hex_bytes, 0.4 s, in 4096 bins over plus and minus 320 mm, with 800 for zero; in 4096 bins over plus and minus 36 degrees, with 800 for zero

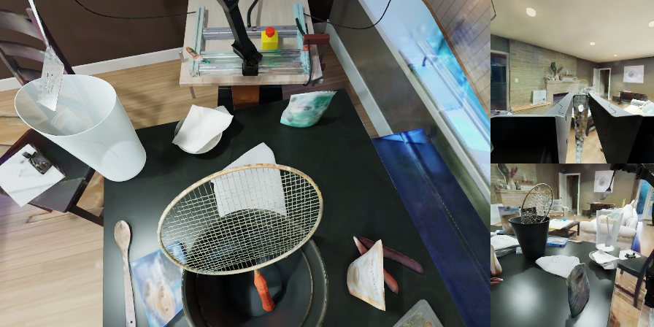R -352 216 459, -47 -30 -83, -87 -3 50, 17. Camera 834, -2 90 44, 100 2 0

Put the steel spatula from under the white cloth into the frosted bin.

3978E38EB6F92ED7B4D8D
